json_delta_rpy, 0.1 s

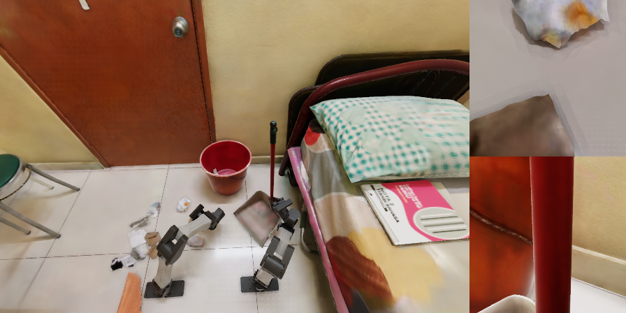R 407 -357 169, 90 43 -3, 43 -89 13, 17. L 335 77 17, 47 57 -68, 76 -64 -1, 36. Camera -86 -115 1209, 62 -3 -78, -5 -100 0

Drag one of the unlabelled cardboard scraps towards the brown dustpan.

{"right": {"grip": 0.00}, "left": {"position": {"x": -3.2, "y": -16.8, "z": -1.8}, "rotation": {"roll": -0.6, "pitch": 0.2, "yaw": 0.2}}}
